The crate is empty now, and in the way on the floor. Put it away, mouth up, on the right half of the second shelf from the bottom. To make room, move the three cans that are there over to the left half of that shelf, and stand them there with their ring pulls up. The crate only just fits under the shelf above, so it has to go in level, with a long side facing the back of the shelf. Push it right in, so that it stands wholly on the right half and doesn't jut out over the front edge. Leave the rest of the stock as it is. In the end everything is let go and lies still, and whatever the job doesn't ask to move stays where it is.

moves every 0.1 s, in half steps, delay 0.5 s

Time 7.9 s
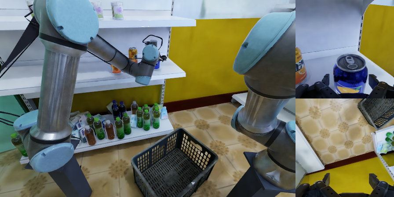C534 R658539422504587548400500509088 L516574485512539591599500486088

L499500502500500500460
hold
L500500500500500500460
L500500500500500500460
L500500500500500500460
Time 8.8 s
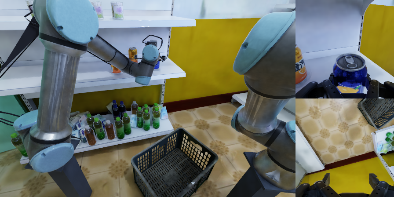C534 R658539422504587548400500509088 L515574485512539591599500486067

hold
L500488500
L500476500
L500464500
L500452500
L502456501
L500466500
L500476500
L500484500
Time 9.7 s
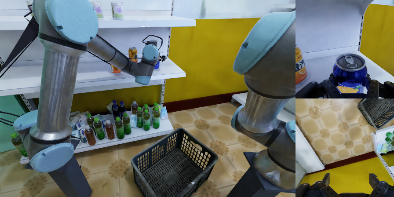C534 R658539422504587548400500509088 L515573485512540591599500486067

L500490500
L500492500
L500494500
hold
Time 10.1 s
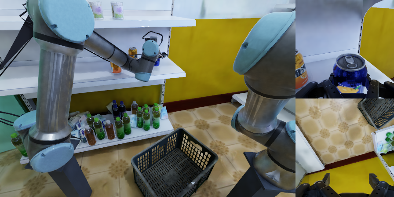C534 R658539422504587548400500509088 L515569485512540591599500486067

hold
hold
hold
hold
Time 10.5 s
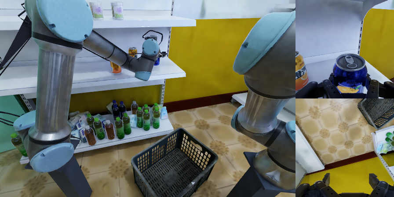C534 R658539422504587548400500509088 L515568485512540591599500486067

L489498487500498500490
L461488447496490499490
L412476392494480498490
L357470329492470498490
L301468276492460500490
L328476313494466500490
L296486293498464501490
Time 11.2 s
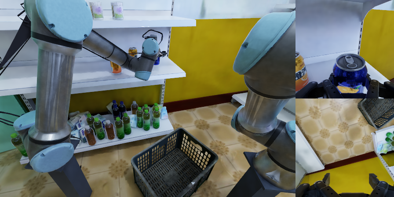C534 R658539422504587548400500509088 L515567484512539591599500487067

L347494349499474502490
L319502331501470502490
L305510327505470504490
L341510362505476504490
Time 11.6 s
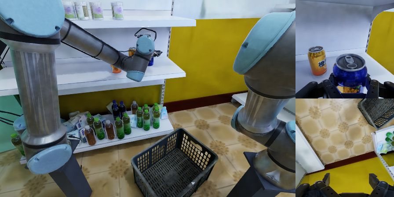C534 R658539422504587548400500509088 L501563467503542591600499498067

L345516371508478502490
L378516402506482502490
L414514430504488501490
L444510455504492501490
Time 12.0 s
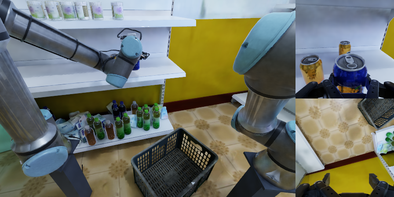C534 R658539422504587548400500509088 L480561446491543590599499511067

L469508477
L485506487
L493504494
L497502497
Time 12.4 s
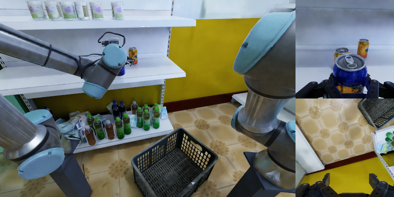C534 R658539422504587548400500509088 L461562430482540590598500520067

hold
hold
hold
hold
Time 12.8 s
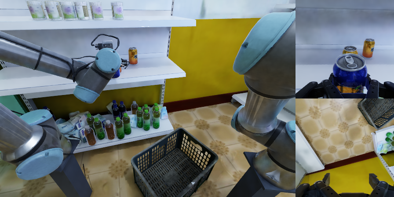C534 R658539422504587548400500509088 L456563426479539590597499523067

hold
L496502505
L489504516498496499490
L474508534496492501490
L456514554494488500490
L435518577492482498490
L413520596491478495490
L390524612491474495490
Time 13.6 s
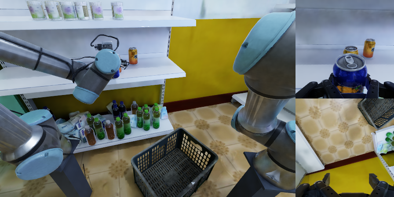C534 R658539422504587548400500509088 L455563426479539590597499523067

L364524624491470495490
L339524631491468493490
L313522633493466494490
L290518628493464494490
